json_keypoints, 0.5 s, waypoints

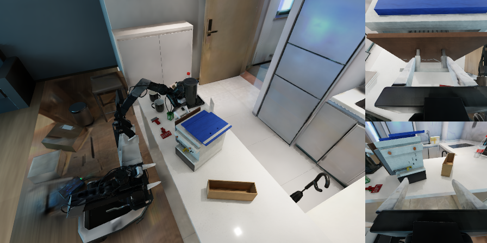R 126 -338 195, 100 0 -6, 0 -100 -10, 101. L 436 5 228, 27 -80 -54, -95 -32 -1, 76. Camera 87 -825 1055, 27 66 -70, 93 -38 0
{"right": {"points": [6.1, -338.0, 201.9, 126.1, -277.6, 200.6, 125.7, -398.0, 189.0]}, "left": {"points": [403.3, 100.6, 292.7, 390.7, -10.3, 227.7, 481.5, 20.1, 228.7]}}

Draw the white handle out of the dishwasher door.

{"left": {"points": [399.9, 117.8, 292.3, 405.2, 13.4, 227.4, 457.1, 30.2, 227.6]}}
